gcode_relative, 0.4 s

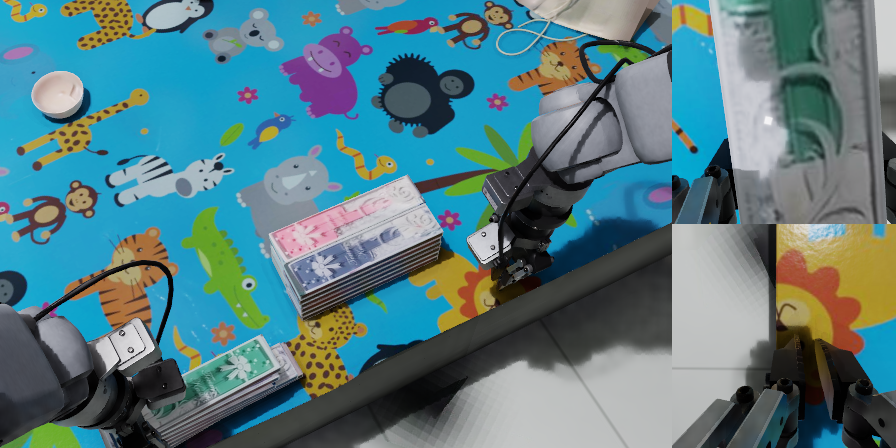R 442 -212 22, 0 12 -99, 100 0 0, 14. L 454 264 29, 1 -16 -99, -100 -4 -1, 49. Camera 100 200 1015, 45 -23 -86, -45 -89 0

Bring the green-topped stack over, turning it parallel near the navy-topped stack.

T2 G91 G1 X-4.1 Y-56.4 Z-0.3 A-0.4 B0.4 C-1.9 S38.4
